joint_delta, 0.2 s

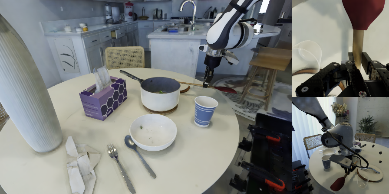R joints -30 16 -2 -135 6 156 -56, 454 -280 86, 8 0 -100, -32 95 -3, 16. Camera 300 504 435, 50 -71 -50, -82 -57 -2

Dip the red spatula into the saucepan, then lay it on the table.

R464376515441568441424484
